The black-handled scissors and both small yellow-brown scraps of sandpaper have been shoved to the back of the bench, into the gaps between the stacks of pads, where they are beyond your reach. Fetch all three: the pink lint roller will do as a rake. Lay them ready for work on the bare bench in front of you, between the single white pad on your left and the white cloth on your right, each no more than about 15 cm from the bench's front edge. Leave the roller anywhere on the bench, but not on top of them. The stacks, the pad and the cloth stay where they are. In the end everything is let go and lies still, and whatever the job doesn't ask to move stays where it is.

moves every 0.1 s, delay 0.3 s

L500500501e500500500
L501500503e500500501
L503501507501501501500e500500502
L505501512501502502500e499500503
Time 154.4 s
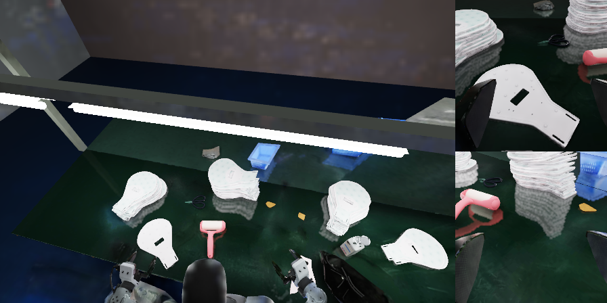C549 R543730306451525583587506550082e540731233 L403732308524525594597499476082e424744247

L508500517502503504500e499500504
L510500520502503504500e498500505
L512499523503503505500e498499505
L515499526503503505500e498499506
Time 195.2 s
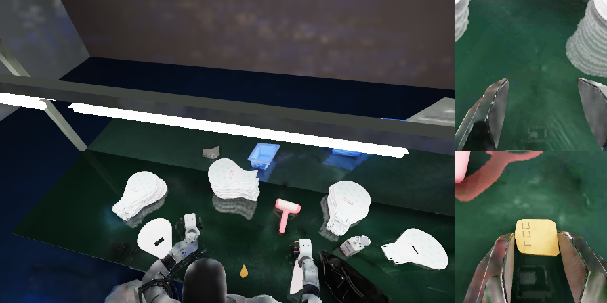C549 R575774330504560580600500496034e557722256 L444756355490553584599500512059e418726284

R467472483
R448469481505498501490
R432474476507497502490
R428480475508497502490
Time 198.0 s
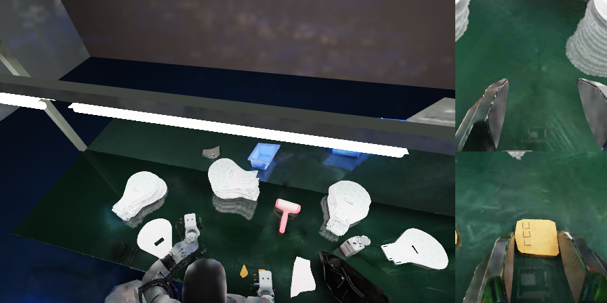C549 R527773298503560580600500497034e545720227 L444756355490553584599500512059e418726284

R500500500500500500507
R501486499
R502473497
R507460489503500500500
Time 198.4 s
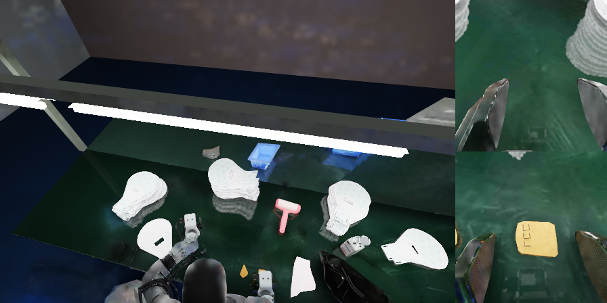C549 R527773298503559580600500497064e545719227 L444756355490553584599500512059e418726284

R510455483506500500500
R511462484508500500500
R509470490509500500500
R505484497507500500500e499482498
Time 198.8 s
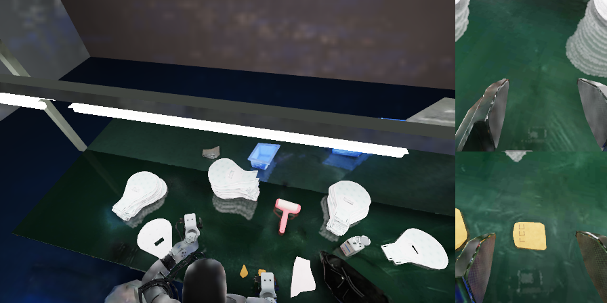C549 R529764294503560580600499497064e546711224 L444756355490553584599500512059e418726284

R503493500504500500500e502493502
hold
R502501499
R502501499
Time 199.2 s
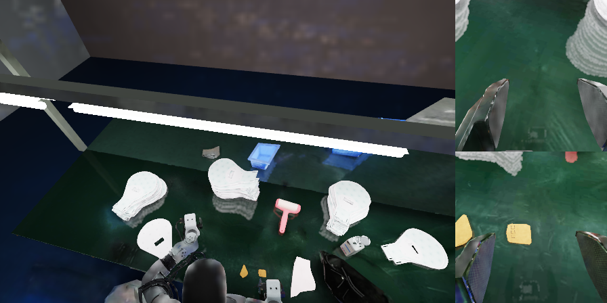C549 R532755290503554584600500497064e545699220 L444756355490553584599500512059e418726284

R501501499
hold
hold
hold
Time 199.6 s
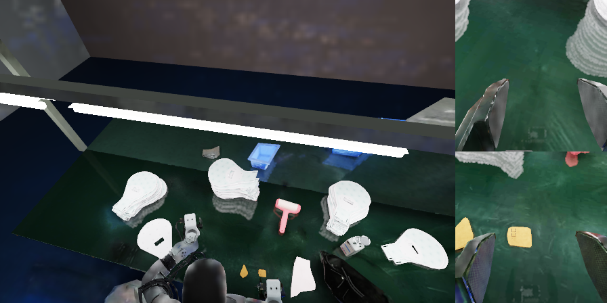C549 R532755290503553585600500497064e546698220 L444756355490553584599500512059e418726284

hold
hold
hold
hold
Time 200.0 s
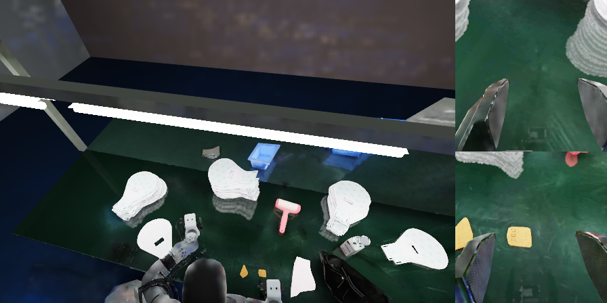C549 R532755290503553585600500497064e546698220 L444756355490553584599500512059e418726284

hold
hold
hold
hold
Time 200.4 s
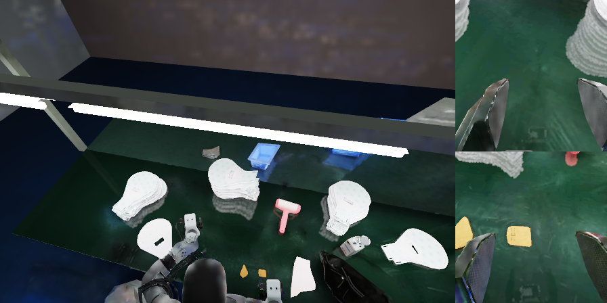C549 R532755290503554584600500497064e546698220 L444756355490553584599500512059e418726284

hold
hold
hold
hold
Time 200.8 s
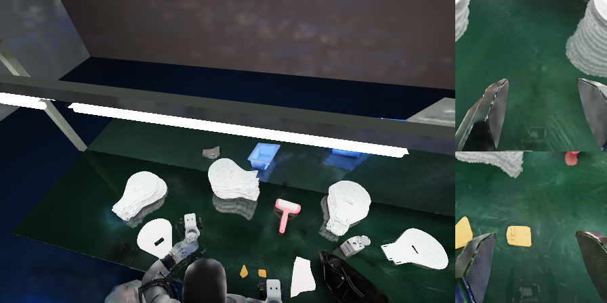C549 R532755290503554584600500497064e546698220 L444756355490553584599500512059e418726284

done
